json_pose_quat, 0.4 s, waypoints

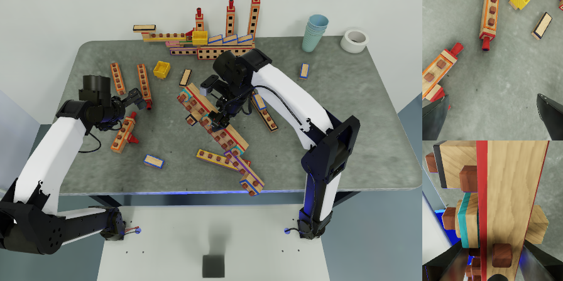R 272 -24 192, -12 35 -93, 82 -49 -29, 43. L 336 255 185, 60 -12 -79, 34 -86 38, 86. Camera -125 -9 823, 48 1 -88, -1 -100 -1
{"right": {"position": [0.272, -0.024, 0.192], "rotation": [0.185, -0.863, -0.469, -0.033], "gripper": 0.043}, "left": {"position": [0.336, 0.255, 0.185], "rotation": [0.136, 0.920, 0.226, 0.291], "gripper": 0.086}}

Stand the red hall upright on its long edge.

{"right": {"position": [0.317, -0.066, 0.130], "rotation": [-0.008, -0.775, -0.631, 0.040], "gripper": 0.000}}
